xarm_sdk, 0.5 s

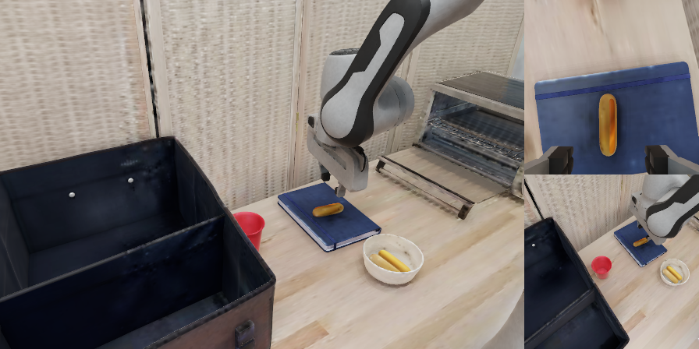R 465 -25 101, 1 -1 -100, 97 -23 1, 52. Camera -78 520 556, 72 -48 -50, -55 -84 2
arm.set_servo_cartesian([465.5, -25.3, 101.2, 179.5, 0.5, 76.9])
arm.set_gripper_position(569)

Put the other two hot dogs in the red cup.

arm.set_servo_cartesian([463.5, -24.3, 110.2, 179.9, -0.1, 77.1])
arm.set_gripper_position(580)
